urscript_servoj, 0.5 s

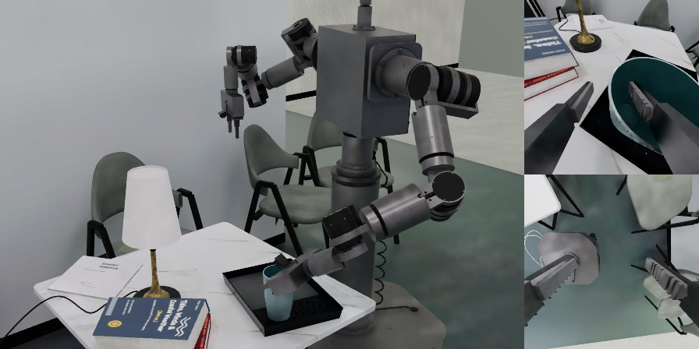R joints 144 -53 42 116 72 -117 -116, 292 -436 270, -3 1 -100, 2 -100 -1, 78. L joints -104 -50 120 -69 -108 48 84, 470 428 128, 41 -71 -57, -84 -54 7, 40. Camera 941 1681 905, -32 -88 -34, -94 34 0
servoj([2.5103, -0.9191, 0.7258, 2.0245, 1.2595, -2.0344, -2.0302]) # right
rq_move(1) # right
servoj([-1.8100, -0.8649, 2.1004, -1.2035, -1.8860, 0.8307, 1.4633]) # left
rq_move(123) # left

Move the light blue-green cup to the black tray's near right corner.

servoj([-1.8118, -0.8656, 2.1162, -1.2203, -1.8768, 0.8126, 1.4439]) # left
rq_move(255) # left
